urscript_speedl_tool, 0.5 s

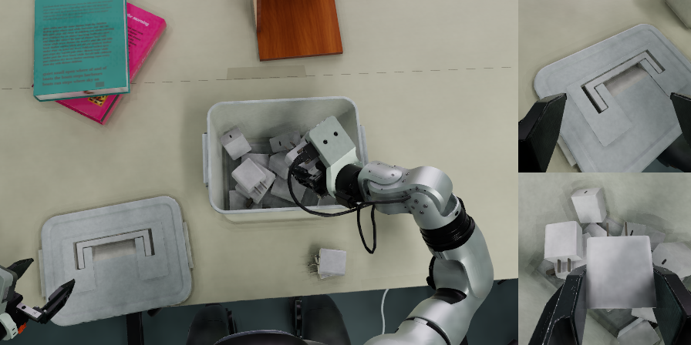R 70 784 243, -55 69 48, 76 16 63, 39. L -322 805 69, 43 58 70, 90 -17 -40, 78. Camera 918, 0 96 28, 100 0 0

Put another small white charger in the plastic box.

speedl(in_tool([-0.015, -0.024, 0.033, 0.02, -0.06, -0.02]), a=5) # right
rq_move(170) # right
speedl(in_tool([-0.069, -0.030, 0.015, 0.04, -0.01, -0.09]), a=5) # left
rq_move(9) # left
